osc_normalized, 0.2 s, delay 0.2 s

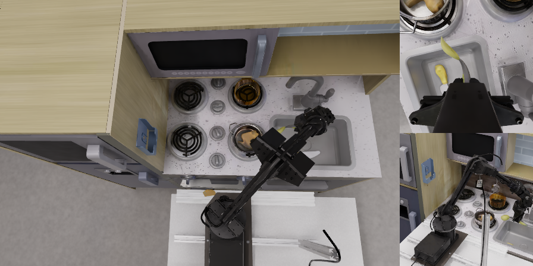R 280 -218 68, 14 17 -97, 97 -23 10, 11. Camera -1 -2 922, 29 10 -95, 4 -99 -9

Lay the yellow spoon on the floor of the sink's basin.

[-0.010, -0.080, -0.221, 0.016, 0.003, -0.009, 1.00]
